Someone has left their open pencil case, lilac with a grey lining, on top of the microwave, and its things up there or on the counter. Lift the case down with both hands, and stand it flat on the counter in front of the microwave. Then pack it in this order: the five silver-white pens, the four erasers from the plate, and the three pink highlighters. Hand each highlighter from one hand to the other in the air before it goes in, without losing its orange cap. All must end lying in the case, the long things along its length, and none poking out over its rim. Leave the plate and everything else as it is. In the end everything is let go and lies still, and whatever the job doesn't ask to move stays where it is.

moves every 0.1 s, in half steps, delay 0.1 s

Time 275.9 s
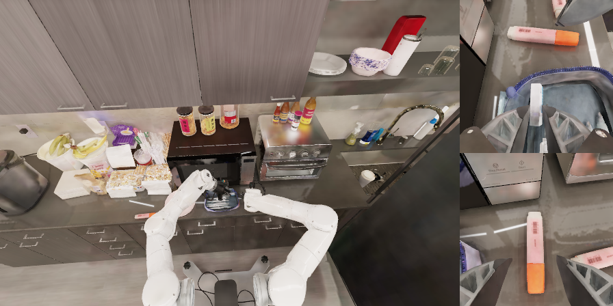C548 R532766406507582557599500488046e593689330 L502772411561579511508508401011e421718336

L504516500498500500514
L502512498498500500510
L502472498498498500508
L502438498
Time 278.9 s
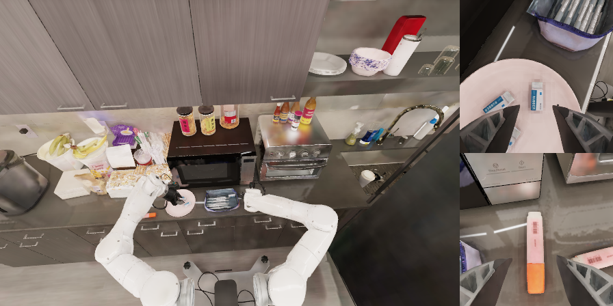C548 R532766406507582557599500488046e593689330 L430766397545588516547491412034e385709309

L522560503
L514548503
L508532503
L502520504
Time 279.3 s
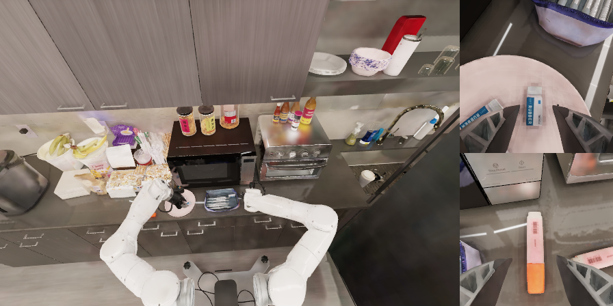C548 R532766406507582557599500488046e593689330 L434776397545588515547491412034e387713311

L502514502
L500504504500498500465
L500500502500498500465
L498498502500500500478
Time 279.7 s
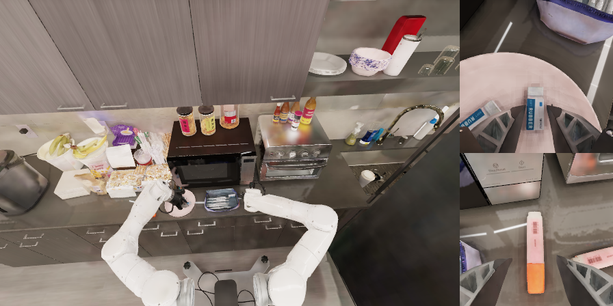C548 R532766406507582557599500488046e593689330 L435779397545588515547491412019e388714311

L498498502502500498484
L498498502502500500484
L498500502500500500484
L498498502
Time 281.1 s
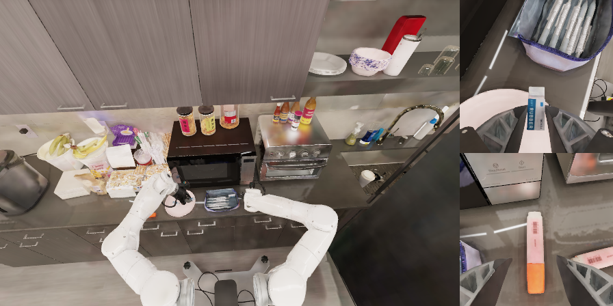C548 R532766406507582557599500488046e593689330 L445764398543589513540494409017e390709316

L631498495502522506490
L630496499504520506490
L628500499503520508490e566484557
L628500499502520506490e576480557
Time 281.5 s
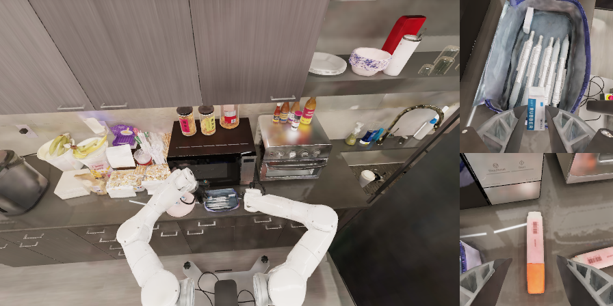C548 R532766406507582557599500488046e593689330 L472762397540591508526497403017e401708327

L618500500502518506490
L612504500502518506490
L590504502502514506490
L568502503502510504490
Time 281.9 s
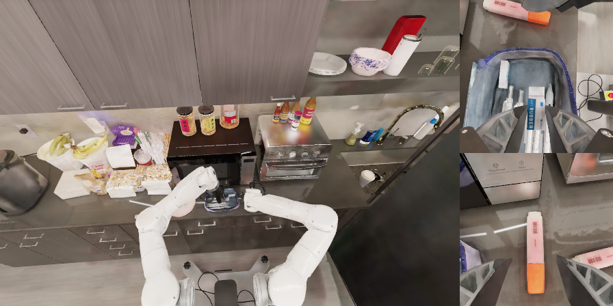C548 R532766406507582557599500488046e593689330 L494763397537593504514499401017e416705336

L532502502
L510500501
L498500502
L498500502
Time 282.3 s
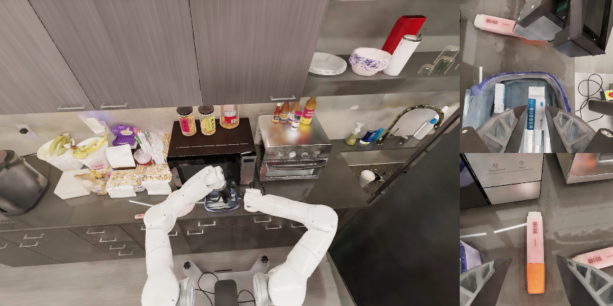C548 R532766406507582557599500488046e593689330 L503763397536593503509500400017e423704339

hold
L500506502501500486490
L500510502502498472490
L498540500500498474490
L504558498501500482490
L508554497501500492490
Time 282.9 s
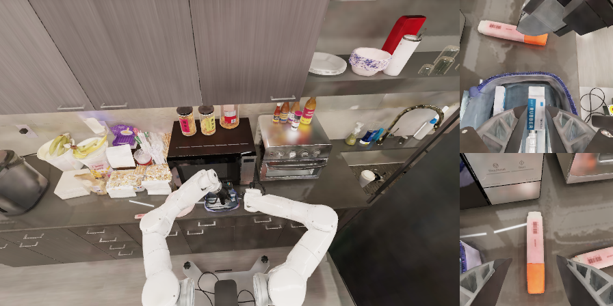C548 R532766406507582557599500488046e593689330 L503768398549587504509500400017e418712336

L510538499
L512522501
L510518499
L504510500500498500514
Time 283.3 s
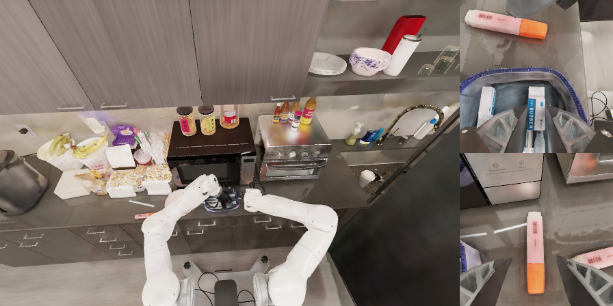C548 R532766406507582557599500488046e593689330 L505775397551586505509500400017e419717335

L502506498498500500510
L500472500498500500508
L500442500
L468422504502504502500
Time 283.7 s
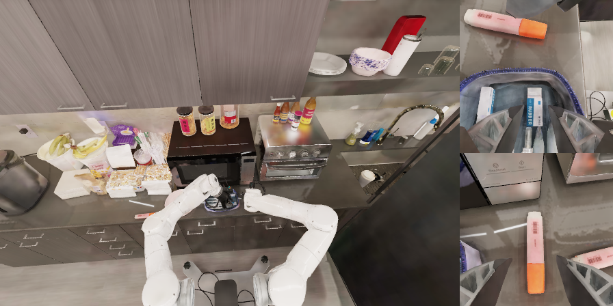C548 R532766406507582557599500488046e593689330 L505773397551586504510499400026e418716335

L432424503502508506500
L395458509503508508500
L381490504502508506500
L367508503499506508500
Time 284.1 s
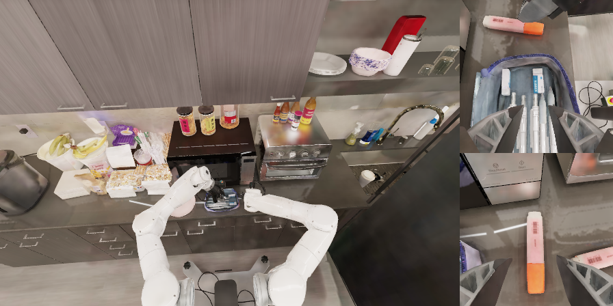C548 R532766406507582557599500488046e593689330 L490761398548588502504500400026e411707334

L371504505499506508500
L371504505499506508505e456470473
L369504505500506506505e462470473
L369502507502506506505
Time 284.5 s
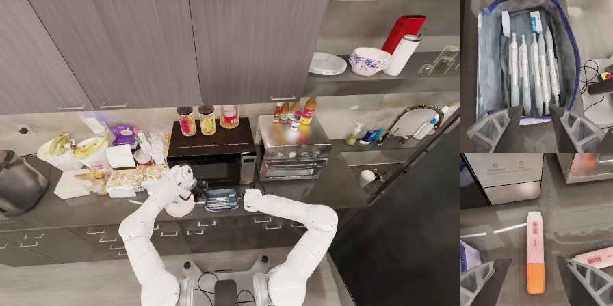C548 R532766406507582557599500488046e593689330 L467763398544590499498500400027e402704328

L369506505501506508500
L371504505499506508500
L369502505500506506500
L373504505500506506500
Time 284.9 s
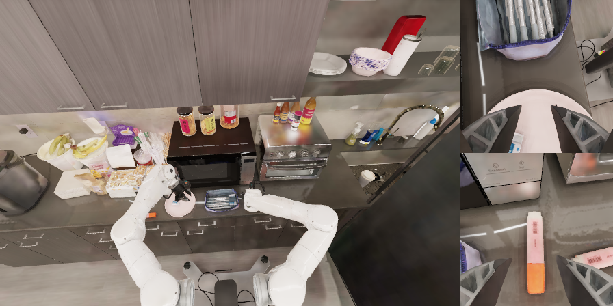C548 R532766406507582557599500488046e593689330 L438763399539592497490500400031e397700324

L375504505499504508500e502470502
L401502505502502506505
L421500507502502504505
L460502501
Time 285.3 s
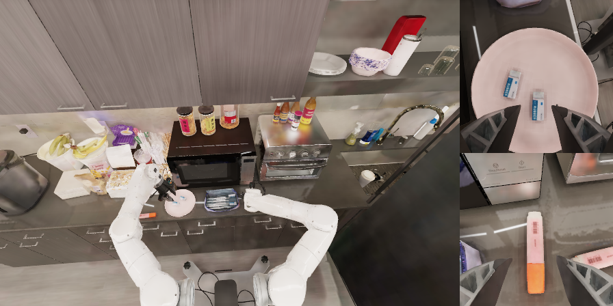C548 R532766406507582557599500488046e593689330 L415764399535594495486500401033e397696324

L484498503
hold
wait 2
L506516500
L510534499
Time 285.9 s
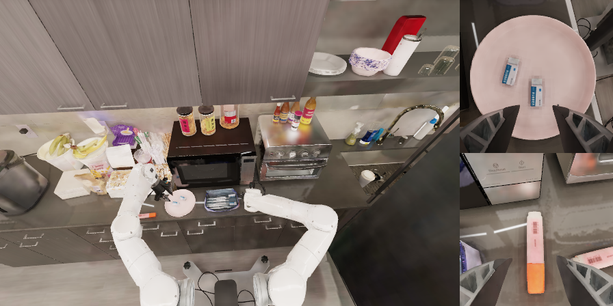C548 R532766406507582557599500488046e593689330 L412764400534594495486500401035e398694325

L516556495498502500500
L518566495
L514554495
L506536496e504500504
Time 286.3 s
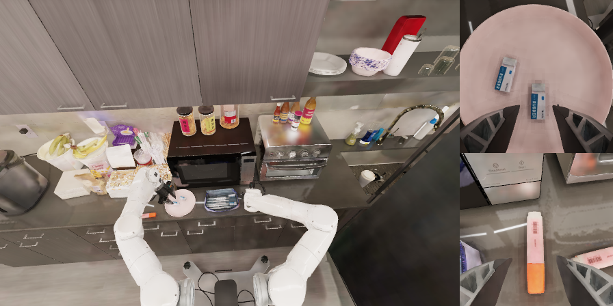C548 R532766406507582557599500488046e593689330 L414773400534594495486500401035e398698326

L504522498e506494504
L500516500
L502506500502502500465
L502502500500502500465
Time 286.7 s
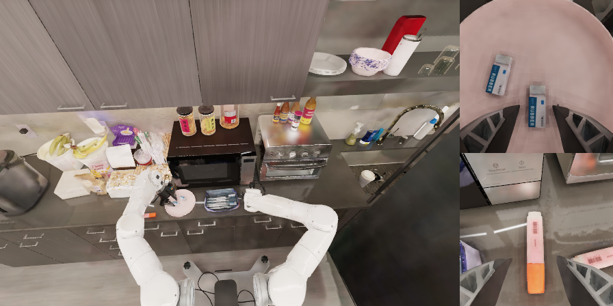C548 R532766406507582557599500488046e593689330 L415779399534594495485500401035e399698326

L500500500500500500478
L500500500500500500484
L500502500500500500484
L500500500500500500484
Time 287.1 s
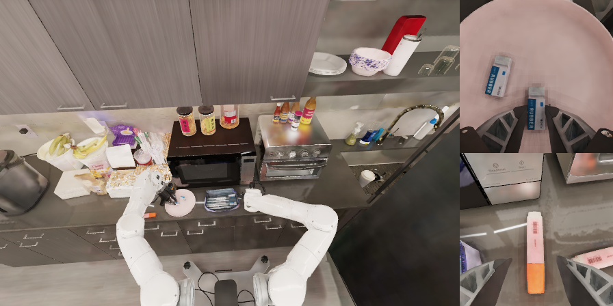C548 R532766406507582557599500488046e593689330 L415779399534594495484500401017e399698326

L500500498
L504468498
L506434498500496498490
L548418505500492496490
L590424504501492492490
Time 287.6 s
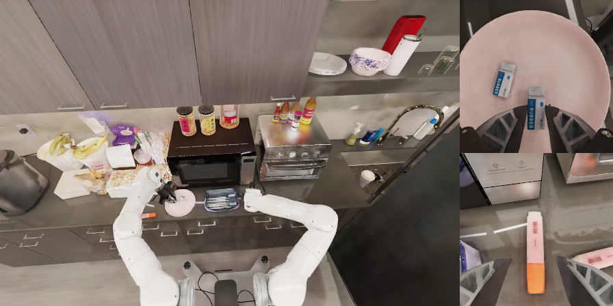C548 R532766406507582557599500488046e593689330 L417771399534594495487500401017e398695325

L626452503501494490490
L634480501501492492490
L640498500501494492490
L644494502501494492490
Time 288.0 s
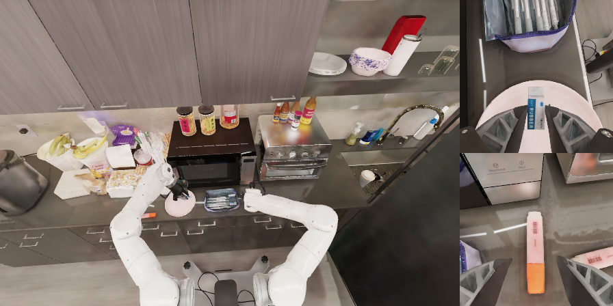C548 R532766406507582557599500488046e593689330 L441763400540592498495500400017e399691325

L640498500501492492490
L640500500501492492490
L640502498499492492490
L642502500499492492490
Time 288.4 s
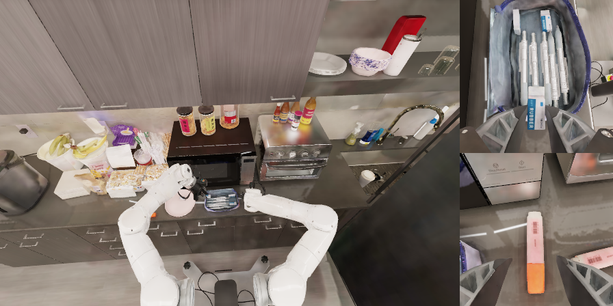C548 R532766406507582557599500488046e593689330 L466762401544590501501501400017e404691330

L632502501501492492490
L624502500501492492490
L596502499500494494490
L572502499500496496490
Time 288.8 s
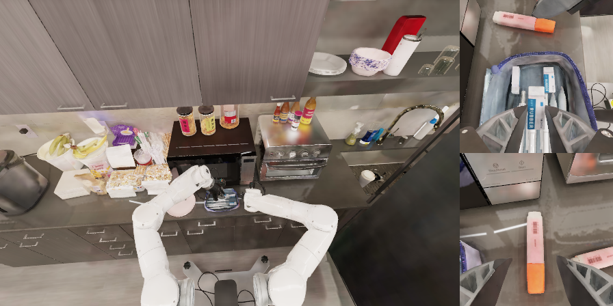C548 R532766406507582557599500488046e593689330 L493763402549587504508501400017e414694336

L534500504
L512498501e506514502
Le498512500
hold
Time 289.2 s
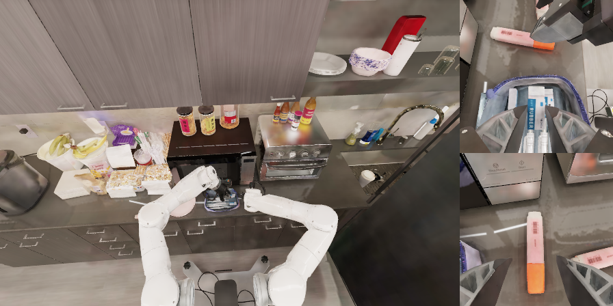C548 R532766406507582557599500488046e593689330 L502763402550587505509501400017e419697338

hold
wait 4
L500524500
L500546502
L506558502500502500490
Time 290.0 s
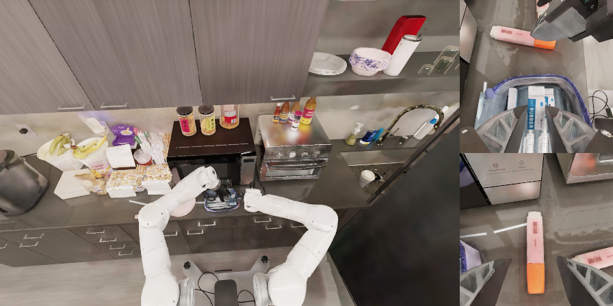C548 R532766406507582557599500488046e593689330 L502764402550586505510501400017e419698338

L514556503
L514540501
L510526501
L506512504500500500514
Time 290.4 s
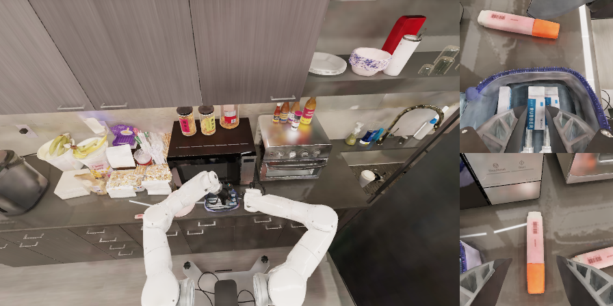C548 R532766406507582557599500488046e593689330 L504775402550586505509500400017e421703339

L502508502500500500510
L500472502500494500508
L500440500500490500500
L486422505502462496500
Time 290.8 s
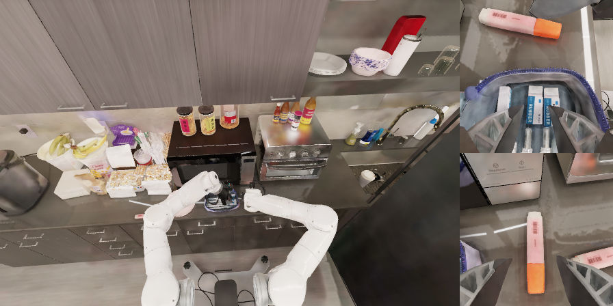C548 R532766406507582557599500488046e593689330 L504775402550587505511499401026e422703339

L468432506502436496500
L444466496500430496500
L438488494500432494500
L418504498500424498500
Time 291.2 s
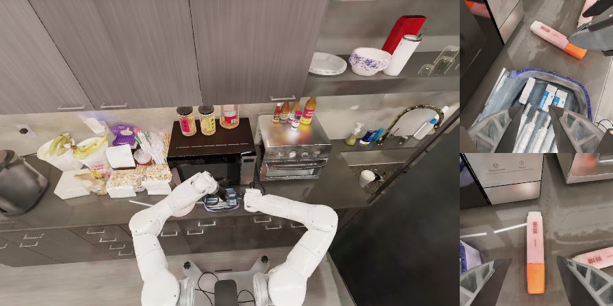C548 R532766406507582557599500488046e593689330 L497761404546585527552500414026e409705333

L406504498500414498500e445508460
L394508495498404498500e450502463
L380512492496396500500e458500467
L371520485492392499505e470506474
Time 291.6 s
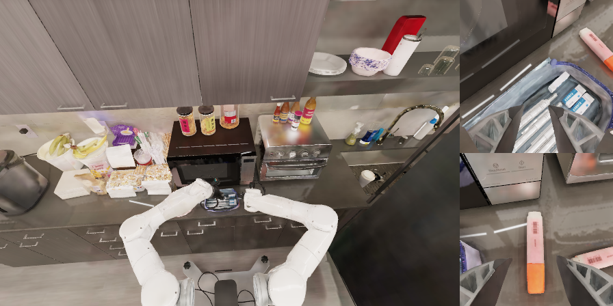C548 R532766406507582557599500488046e593689330 L485760407533582547583498445026e401707327

L373522481490394499505e483510483
L389516482492404497505
L416506494498422498500
L424504501500428498500
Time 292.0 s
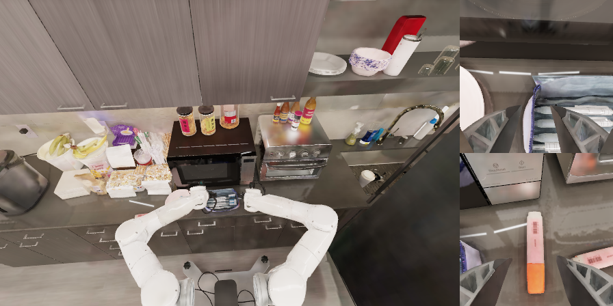C548 R532766406507582557599500488046e593689330 L461763406497583555599495512031e398708325

L424506501500426496500
L422506503500424496500
L422504503500426496500e518442523
L420502503500428498500
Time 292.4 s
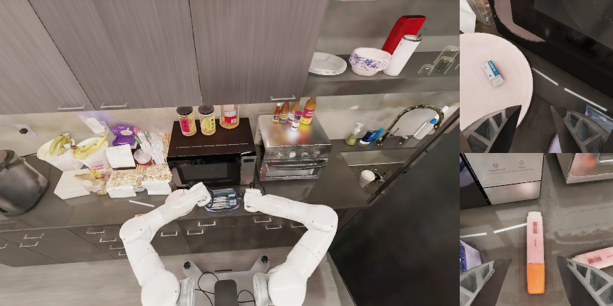C548 R532766406507582557599500488046e593689330 L445764405471584546578492562031e402707327

L415496508500428500500
L432502503498438498505
L441498506502448500505
L468500502500472500500
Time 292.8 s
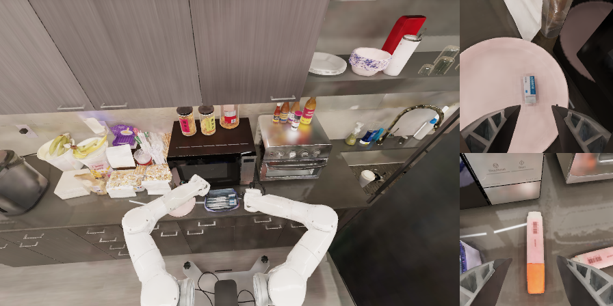C548 R532766406507582557599500488046e593689330 L432764406456585530544491589033e406695331

L490498501500492502500
hold
hold
hold
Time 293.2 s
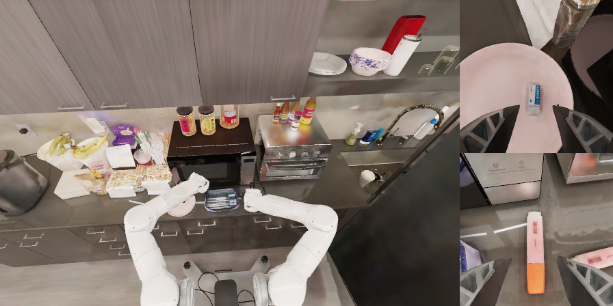C548 R532766406507582557599500488046e593689330 L428764406453585525534491594035e408693332

hold
L494516502500502500500
L490532505
L484554505498502500500
L481562507500504500500e502514502
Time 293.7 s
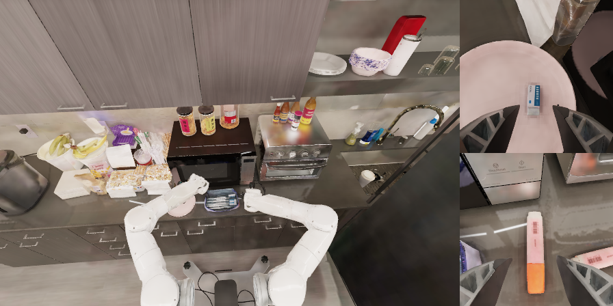C548 R532766406507582557599500488046e593689330 L428767407453584525534491593035e408694332

L486550503e502506502
L490530501
L498520504
L496520500
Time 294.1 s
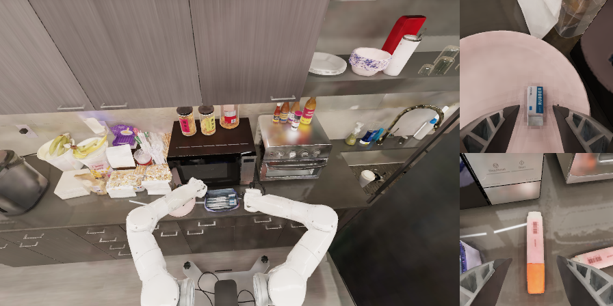C548 R532766406507582557599500488046e593689330 L425777408453584526536491593035e408696332

L500508500500500500465
L500502500500500500465
L500500500500500500478
L500500500500500500483
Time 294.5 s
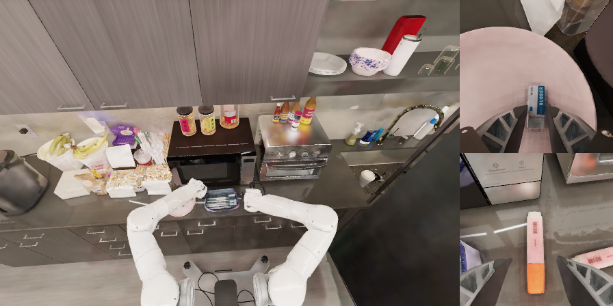C548 R532766406507582557599500488046e593689330 L425778408453584526536491593017e408697332

L500500500500500500483
L500500500500500500483
L502474500500508500490
L506446500498518502490
L522432503500544502490
L540434503502566500490
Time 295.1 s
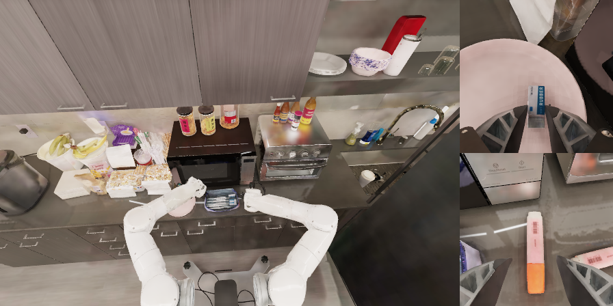C548 R532766406507582557599500488046e593689330 L425773408454584528541492591017e406694331

L560452498500574500490
L576468499500576502490
L584484498500576502490
L580492495500574502490
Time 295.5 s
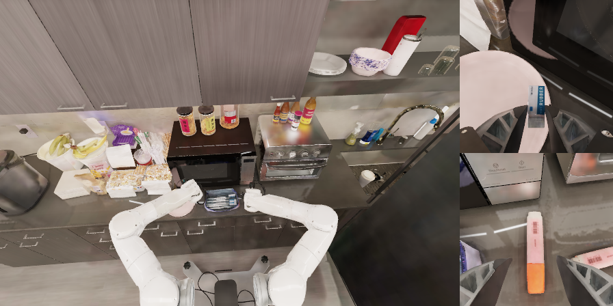C548 R532766406507582557599500488046e593689330 L436763409473584547581493558017e398689325

L580498495500572502490
L580498495500572502490
L580498495500574502490e490512493
L578498497500574502490e496518498
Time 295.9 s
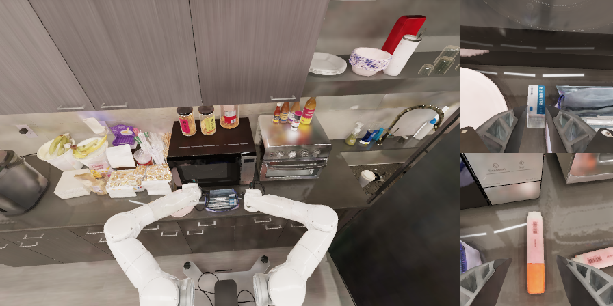C548 R532766406507582557599500488046e593689330 L454762409501584555600494507017e395687322

L576500497500572500490
L576498499500570500490
L578500499500572502490
L578500499500572502490
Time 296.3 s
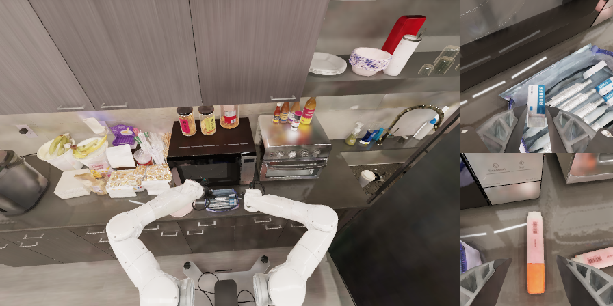C548 R532766406507582557599500488046e593689330 L473762407532584545585496447017e397689324

L576502499500570502490
L574504501500570504490
L572502503500570504490
L568500505500568504490
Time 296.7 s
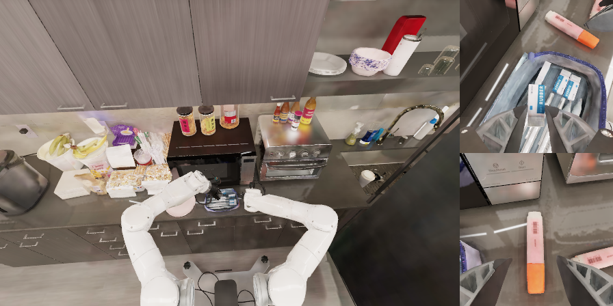C548 R532766406507582557599500488046e593689330 L491762406549584522545497411017e409688332

L552502506500554504490
L539500509502542502490
L518502507500520500490
L502504504
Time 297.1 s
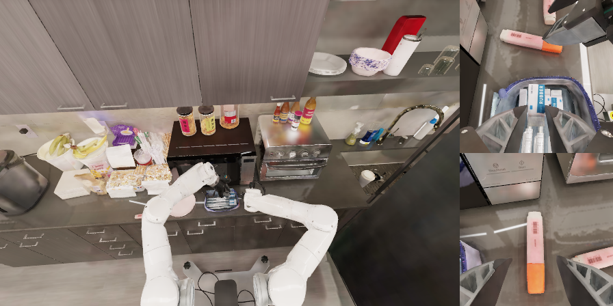C548 R532766406507582557599500488046e593689330 L502762406553585503509497400017e425686339

L494502502
hold
hold
hold
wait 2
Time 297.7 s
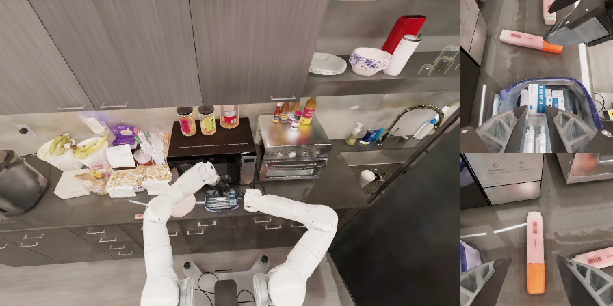C548 R532766406507582557599500488046e593689330 L502762407553585502509497400017e427687340

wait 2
R502516506 L500524500
R501532512 L502546500
R505552516500498500500 L508554501
R505562520 L518546503
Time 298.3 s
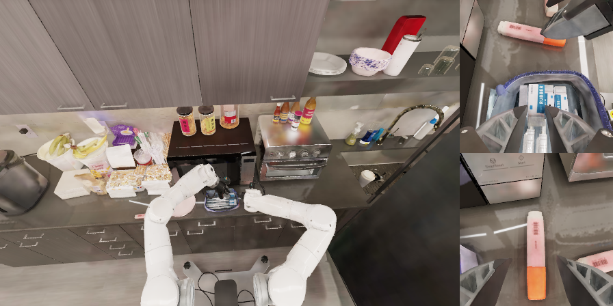C548 R532769408506582558599500489046e592690331 L501768407553585502509496401017e427690340

R507552515 L518532503
R503536508 L514522503
R500522504 L508508505502500500514
R500518502 L504504502502500502510
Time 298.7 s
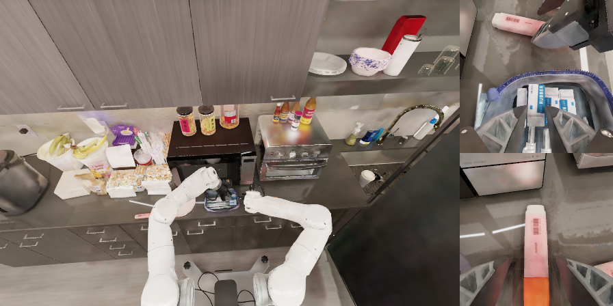C548 R533778411506582558599500489046e590694333 L504774407553585502509496401018e430693341

R500510502500498500460 L502500500502502502508
R502504500500498500460e504510498
R502502498498500500468
R502500498498502500477
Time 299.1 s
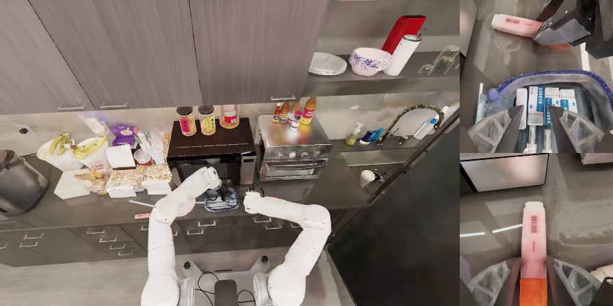C548 R532780411505582558600500491024e590695333 L504774407552585502509497400026e431693341

R502500500500502500477
R500502500500500500477
hold
hold
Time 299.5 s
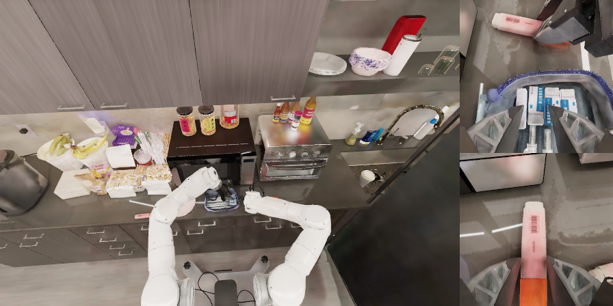C548 R533780411506582557599500490024e591695333 L504774407552585502509497400026e430692341

R498476498500492500490 L502474498
R496450498500484500490 L500448498
R476430494502460500490 L472422494500498498505
R457430489502438502490 L447412484500498498505
R443448482502432502490 L420430472502498498507
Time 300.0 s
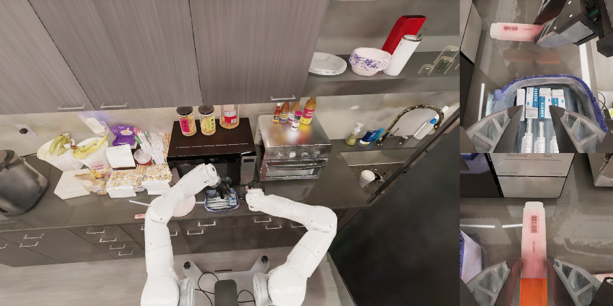C548 R529772410497582557600500506024e593692330 L503766406552586502508497400027e428688340

R439464478502434500490 L407454460502500498505e399478453
R430476473500432500490e504506496 L393472457500500500507e397492447
R428480475500430500490e496508506 L401464457502502498505
R427480477500432500490 L408464462502502498507
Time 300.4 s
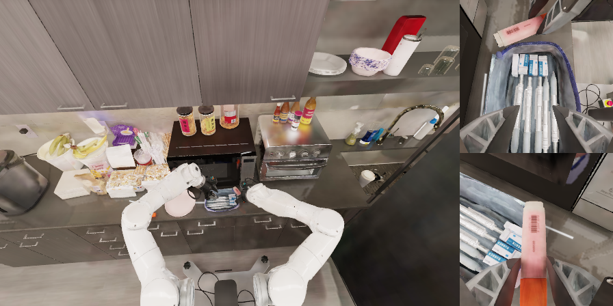C548 R513763404465582545579500561024e596689327 L481754398552585504509499400036e407681330

R425480477500432500490 L412470464502500498505
R423480477502430500490 L432476471500498498507
R425484477502430498490 L447480478500500500505
R427484477500432498490 L473490488
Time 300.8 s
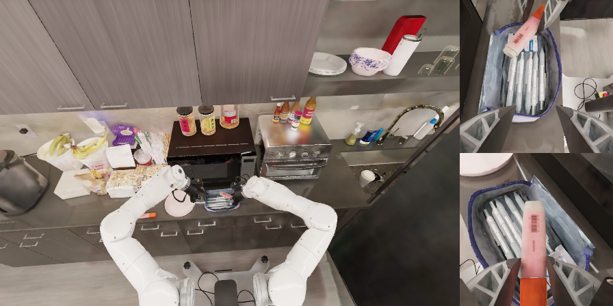C548 R497760398446581522538500592024e590687332 L465749392553585504509500400043e396679320

R431484479500436498490 L490496497e488510493
R445488486502450498490e437498538 Le494510498
R455492489502460498490e446504528
R474494494500478500490
